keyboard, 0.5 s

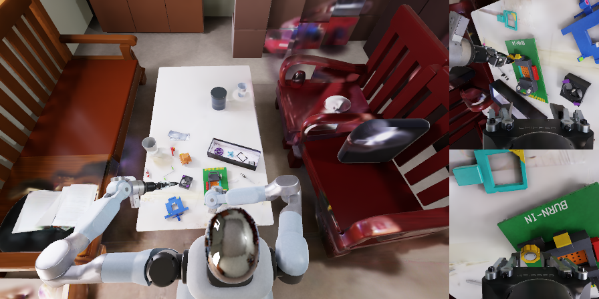R 25 1340 539, 19 86 47, -93 1 36, 32. L -249 1172 516, 71 60 38, -69 69 19, 62. Camera 1383, 2 85 53, 100 -2 0

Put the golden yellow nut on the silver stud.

R> d2 s1 q4 z13
